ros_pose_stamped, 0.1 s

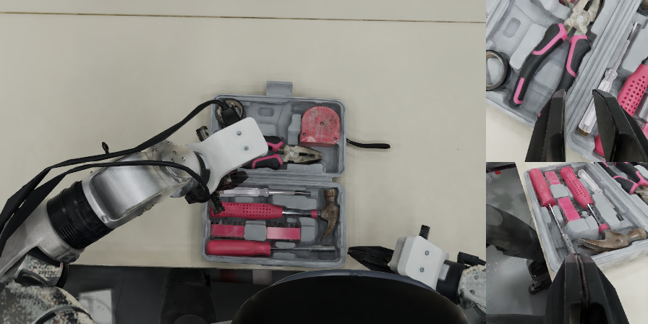R 154 -97 51, 27 85 -45, 95 -31 -1, 0. L 255 62 62, 31 -47 -83, -86 -51 -4, 19. Camera 76 46 728, 27 2 -96, 7 -100 0
right_pose: {position: {x: 0.1540, y: -0.0973, z: 0.0514}, orientation: {x: -0.688, y: -0.500, z: -0.424, w: 0.313}}
right_gripper: {position: 0.0000}
left_pose: {position: {x: 0.2551, y: 0.0625, z: 0.0620}, orientation: {x: 0.827, y: -0.479, z: 0.263, w: 0.130}}
left_gripper: {position: 0.0189}

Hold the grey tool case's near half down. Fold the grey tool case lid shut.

right_pose: {position: {x: 0.1541, y: -0.0972, z: 0.0514}, orientation: {x: -0.688, y: -0.499, z: -0.424, w: 0.313}}
left_pose: {position: {x: 0.2618, y: 0.0691, z: 0.0640}, orientation: {x: 0.865, y: -0.399, z: 0.285, w: 0.109}}
left_gripper: {position: 0.0187}
